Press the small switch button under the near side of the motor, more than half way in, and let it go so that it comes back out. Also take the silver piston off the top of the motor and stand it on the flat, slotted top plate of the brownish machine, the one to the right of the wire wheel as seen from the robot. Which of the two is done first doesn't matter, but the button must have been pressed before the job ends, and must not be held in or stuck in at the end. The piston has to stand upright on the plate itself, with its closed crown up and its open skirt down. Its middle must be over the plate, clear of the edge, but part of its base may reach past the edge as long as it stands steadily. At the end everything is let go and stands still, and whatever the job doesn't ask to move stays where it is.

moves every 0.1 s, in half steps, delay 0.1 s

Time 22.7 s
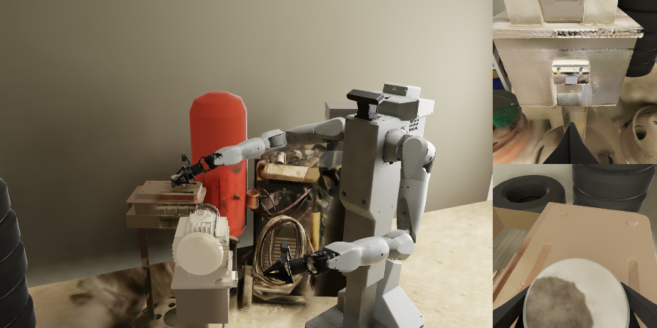C520 R403717783411541482481502598068e541688854 L513732594403526500500501600000e653738656 E500524

R500514510
R500510510
R501510508501500498522
R501510508501500498522
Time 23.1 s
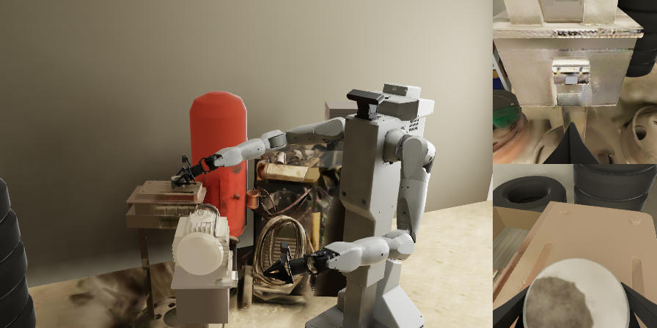C520 R403717783410541482481502598069e541689854 L513732594403526500500501600000e653738656 E500524

R501510508502500497520
R503514510
R502512507
R502506504
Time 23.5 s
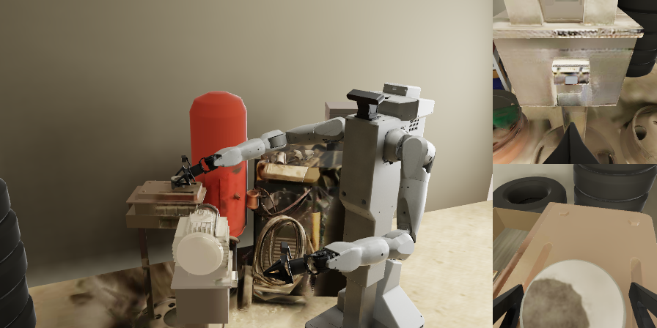C520 R403718783410541482481502598089e541689854 L513732594403526500500501600000e653738656 E500524

R502502504
R515488504
R528474506
R550450511
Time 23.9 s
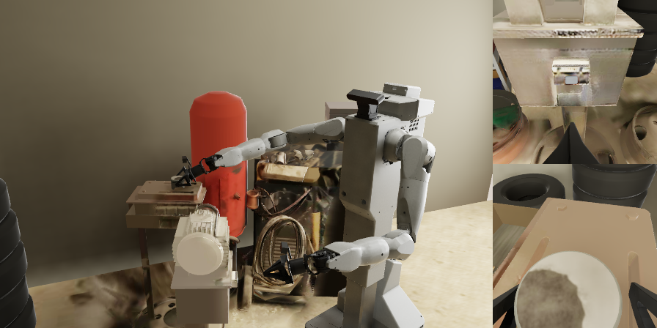C520 R405718784411542482481501598089e542687856 L513732594403526500500501600000e653738656 E500524

R561438516
R545454514
R539460515
R535470507
